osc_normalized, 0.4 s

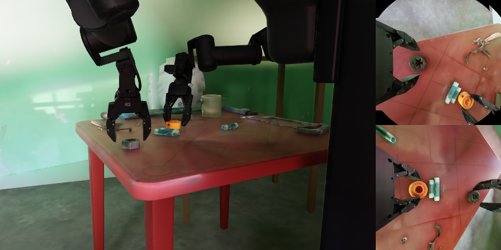R 445 -94 29, -8 34 -94, 97 25 0, 58. L 414 166 24, 24 -25 -94, -70 -72 1, 82. Camera -271 818 257, 57 -80 -20, -81 -58 0

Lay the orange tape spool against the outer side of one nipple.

[-0.005, 0.018, -0.055, 0.005, -0.005, -0.006, -0.32, 0.001, -0.001, -0.037, 0.009, -0.009, -0.010, 0.21]
